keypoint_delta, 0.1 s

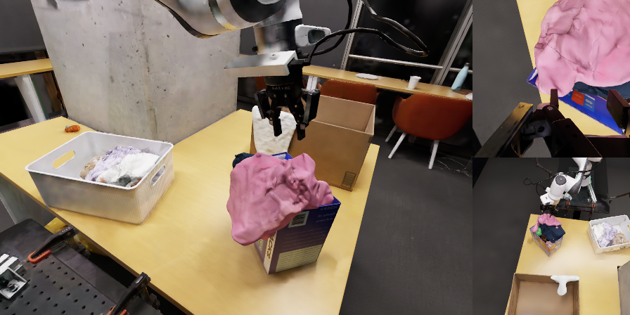R 129 233 496, 24 97 -8, -71 23 67, 55. Camera 626, 3 52 85, 100 -5 0

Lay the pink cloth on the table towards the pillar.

R536508515502495485501501495
